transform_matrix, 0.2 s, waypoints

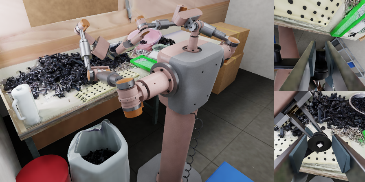R 508 80 226, 74 15 -65, 16 -99 -4, 39. L 541 90 189, -34 -64 -69, 58 -72 39, 14. Camera -487 752 740, 63 -53 -56, -64 -77 0
right matrix: 0.650 0.161 0.743 0.508 0.075 -0.986 0.148 0.080 0.756 -0.041 -0.653 0.226; gripper: 0.039
left matrix: 0.744 0.578 -0.335 0.541 0.269 -0.718 -0.642 0.090 -0.612 0.387 -0.690 0.189; gripper: 0.014

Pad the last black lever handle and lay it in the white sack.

right matrix: 0.650 0.161 0.743 0.513 0.075 -0.986 0.148 0.081 0.756 -0.041 -0.653 0.222; gripper: 0.036
left matrix: 0.744 0.578 -0.336 0.541 0.269 -0.719 -0.641 0.089 -0.612 0.387 -0.690 0.190; gripper: 0.000
